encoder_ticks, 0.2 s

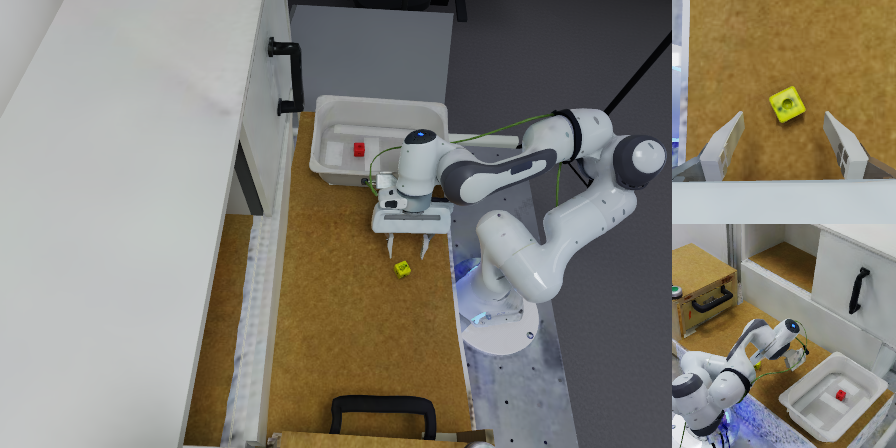R joints 29 -72 -60 -163 -28 104 -35, 254 -40 75, -2 48 -87, 100 0 -3, 79. Camera 452 422 1139, 0 -45 -89, -100 -3 2
2376,1233,1364,191,1731,3227,1647,79

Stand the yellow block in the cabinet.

2379,1227,1355,182,1718,3235,1628,80
